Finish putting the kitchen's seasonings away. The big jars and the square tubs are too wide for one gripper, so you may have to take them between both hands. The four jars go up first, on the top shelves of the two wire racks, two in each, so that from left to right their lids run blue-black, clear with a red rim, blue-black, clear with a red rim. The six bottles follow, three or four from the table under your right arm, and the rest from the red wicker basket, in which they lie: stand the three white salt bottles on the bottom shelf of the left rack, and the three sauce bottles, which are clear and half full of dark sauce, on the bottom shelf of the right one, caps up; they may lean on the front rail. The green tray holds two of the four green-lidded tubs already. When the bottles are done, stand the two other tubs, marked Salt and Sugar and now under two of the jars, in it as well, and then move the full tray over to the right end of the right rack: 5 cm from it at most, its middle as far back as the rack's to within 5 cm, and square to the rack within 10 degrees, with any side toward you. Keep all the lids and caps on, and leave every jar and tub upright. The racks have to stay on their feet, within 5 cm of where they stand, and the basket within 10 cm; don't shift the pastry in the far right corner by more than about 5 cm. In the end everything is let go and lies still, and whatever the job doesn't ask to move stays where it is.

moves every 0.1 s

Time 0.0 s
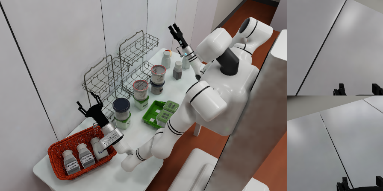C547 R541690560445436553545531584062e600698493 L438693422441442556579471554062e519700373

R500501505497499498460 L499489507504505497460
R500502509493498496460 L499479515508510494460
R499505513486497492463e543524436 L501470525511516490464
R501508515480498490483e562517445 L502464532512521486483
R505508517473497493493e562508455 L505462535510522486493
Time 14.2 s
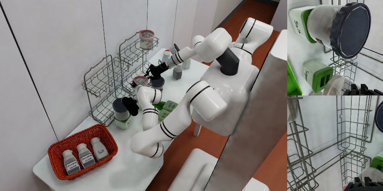C547 R503729494422563499557570458013e615696501 L488729473477563574442430542013e504688360

R491444478499496502500 L507442500503503499500e480484508
R490438475499496502500 L505437497502503499500
R488435473499495502500 L505435495502502499500
R489436473500494502500 L505436494502503500500
R487436474500494502500 L502437496502503501500
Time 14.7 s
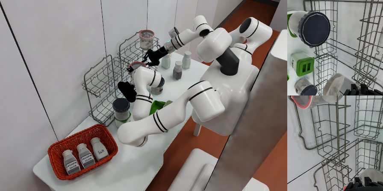C547 R499700489422563498557570456013e595686509 L485700468476563574441430540013e492675363

R484436474500494502500 L499438497502503500500
R470450485500494502500 L485451507502503500500
R458463494501493502500 L473464516502503500500
R452480504500495502500 L467479526502502499500
R450490508499496502500 L464490531503502499500
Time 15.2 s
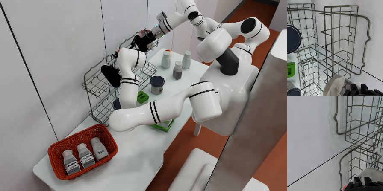C547 R482684491422563497558570459013e577671513 L468684471474563573442429540013e485660366

R456497508498496502500 L471496530503503499500
R462496505498496502500 L478497527503502498500
R478495497498497502500 L494496519503502498500
R491493490499497502500 L506495513503503498500
R496493488499497502500 L512495510503503499500
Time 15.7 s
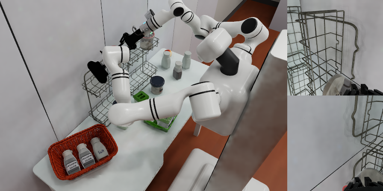C547 R471685497422563496559570460013e573667512 L457684476474563573441429540013e484659371

R497493488499497502500 L512495509503503498500
R497494488499497502500 L512495509503504499500
R497494487499497502500e497503496 L512495509503503498500
R497494487499497502500 L512495509502503498500
R497495487499497502500 L512495509502503499500
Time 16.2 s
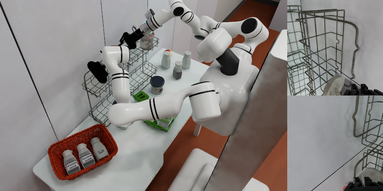C547 R470684497422563496558570460013e573668511 L457684477474563573441430540013e484659371

R497495487499497502500 L512495509502503499500
R497495486498497502500 L512495509503503499500
R497496486498497502500 L511494509503503499500
R497496486498496502500 L511494509503503499500
R497495486499496502500 L511494509503503499500
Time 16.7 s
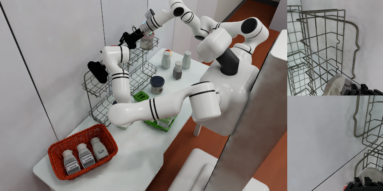C547 R470684497422562496558571460013e573668511 L457685477475563573441430540013e484659371

R498495486498497501500 L511494509503503499500
R498496486498497501500 L511494509503503499500
R497496486499497501500 L511494509503503499500
R497495487499497502500 L511494509503503499500
R497495487498497502500 L511494509503503499500
R498496487498496502500 L512494509503503499500
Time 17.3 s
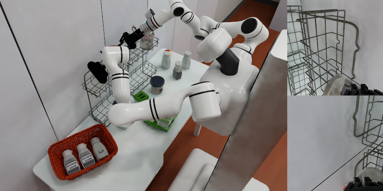C547 R470684497422562497558571460013e573668511 L457685476475563573441430540013e484660371

R498496487498496501500 L512494509503503499500
R498496487498497501500 L511494509503503499500
R497495487499497502500 L511494509502503499500
R497495487499497502500 L511494509502503499500
R497496486499497502500 L511494509503503499500
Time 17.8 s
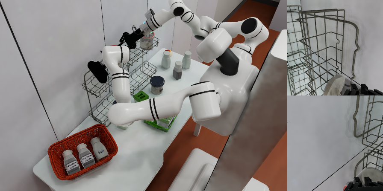C547 R470684497422562496558571460013e573668511 L457685477475563573441430540013e484660371

R497496486498497501500 L511494509503503499500
R498507486498497501500 L512505509503503499500
R499518486498496502500 L513516509503503499500
R499525486499496502500 L513522509502503499500
R498523486498497501500 L511521509503503499500
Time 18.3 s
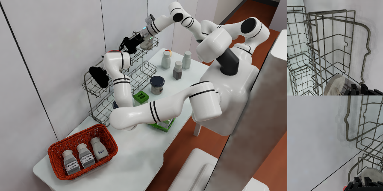C547 R471692497422562496558571460013e576673510 L457692477475563573442430540013e486664369

R498517486498497501500 L511515509503502499500
R498512486498497502500 L511510509503502498500
R497504487498497502500 L512501510503503499500
R497498486498497502500 L511497509503503499500
R497496486499497501500 L511496509503503499500
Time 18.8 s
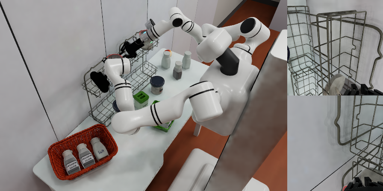C547 R471697497422562496558571460013e578677509 L457697477474563574441429540013e487668368

R497496486499497501500 L511496509502503499500
R497496486498497501500 L511495509502503498500
R497497486498497502500 L512495509502503498500
R498497486498497502500 L512495508503502499500
R498497486498497501500 L512495508503502499500
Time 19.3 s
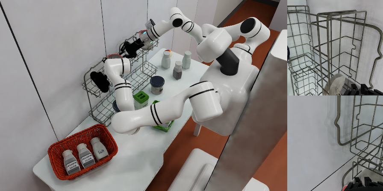C547 R471698497422562496558571460013e578677509 L457697477474563574441429539013e487668368

R498496486499497501500 L511496509502503499500
R497496486499497501500 L511496509502503499500
R497496486499497501500 L511496509502503498500
R497496486498497501500 L512495509502503498500
R498496486498496502500 L512495509503503499500
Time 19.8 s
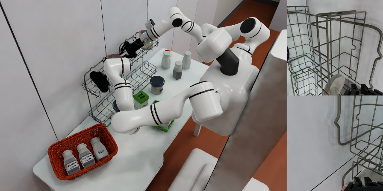C547 R471697497422562497558571460013e577676509 L457697477474563573441430540013e487668369

R498496486498496502500 L512495508503503499500
R498497486498497501500 L512495508503503499500
R498496486498497501500 L512495509502503499500
R500497492498497501500 L507497505502503499500
R502498498498497501500 L502498500502503499500
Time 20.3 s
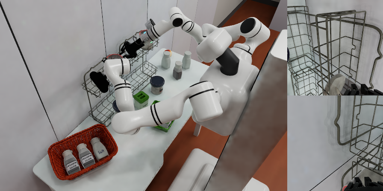C547 R471698497422562495559571460013e578677509 L457697476476562574442429540013e488668368

R503499502498498501500 L498499496502502498500
R504500508 L493500493
R516499499 L507499485
R528498487 L522500478
R541502472 L537502467
